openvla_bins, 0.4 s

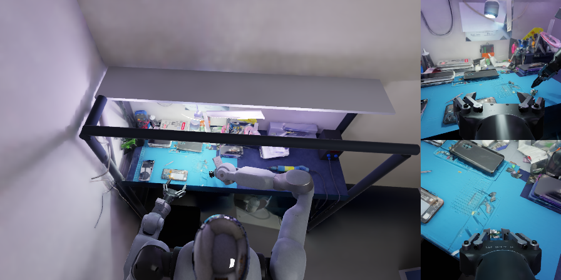R 15 197 1472, -21 11 97, 91 -34 24, 23. L -177 232 1354, 32 -56 76, 94 30 -18, 87. Camera 1361, 0 -56 -83

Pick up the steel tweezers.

159 125 123 133 122 113 62 110 112 156 114 134 149 169
